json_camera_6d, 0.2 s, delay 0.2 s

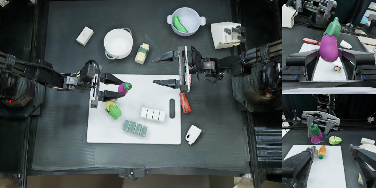R 47 -76 905, -100 4 4, -3 -97 24, 61. L -63 -16 935, 98 11 14, -3 89 -45, 32. Camera 1048, -1 -25 -97
{"right": {"position": [0.047, -0.076, 0.905], "rotation": [-0.046, -0.238, -0.970, -0.032, -0.970, 0.240], "gripper": 0.061}, "left": {"position": [-0.063, -0.016, 0.935], "rotation": [0.175, -0.439, -0.881, -0.034, 0.892, -0.451], "gripper": 0.032}}

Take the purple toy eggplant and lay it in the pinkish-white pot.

{"right": {"position": [0.047, -0.076, 0.905], "rotation": [-0.046, -0.238, -0.970, -0.032, -0.970, 0.240], "gripper": 0.061}, "left": {"position": [-0.031, -0.044, 0.932], "rotation": [0.023, -0.428, -0.904, 0.006, 0.904, -0.428], "gripper": 0.020}}
